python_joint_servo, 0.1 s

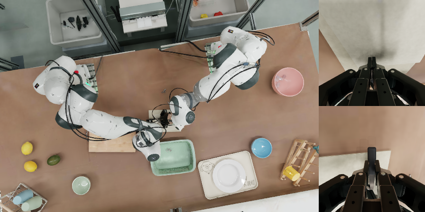R joints 35 42 10 -95 19 110 125, 335 -67 38, -58 2 -81, -81 2 58, 12. L joints -35 34 -22 -122 -59 170 -77, 334 -4 19, -6 -48 -88, 99 -14 1, 4. Camera 344 -4 1380, -7 1 -100, 18 98 0
right.servo_j([0.605, 0.734, 0.181, -1.663, 0.324, 1.924, 2.173])
right.gripper.move(0.012)
left.servo_j([-0.613, 0.591, -0.390, -2.128, -1.034, 2.962, -1.341])
left.gripper.move(0.004)

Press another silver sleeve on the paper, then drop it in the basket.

right.servo_j([0.593, 0.704, 0.180, -1.690, 0.325, 1.921, 2.161])
right.gripper.move(0.000)
left.servo_j([-0.631, 0.565, -0.366, -2.152, -1.008, 2.943, -1.375])
left.gripper.move(0.000)
